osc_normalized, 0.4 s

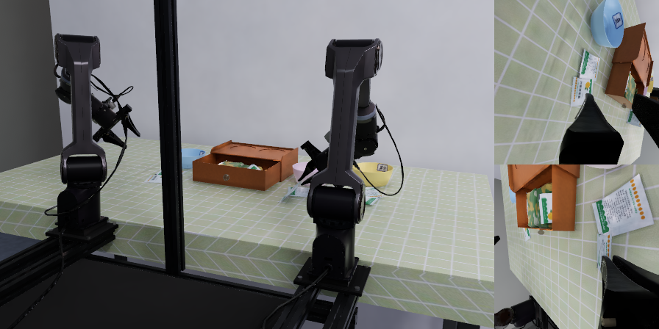R 338 -130 63, 25 72 -65, 2 -67 -74, 5. L 338 415 125, 52 -47 -72, 29 -69 66, 50. Camera -841 -483 419, 89 39 -25, 40 -92 0

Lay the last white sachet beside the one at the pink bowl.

[0.001, -0.004, 0.004, 0.006, 0.002, 0.001, 0.60, 0.000, 0.000, 0.000, 0.000, 0.000, 0.000, 0.00]
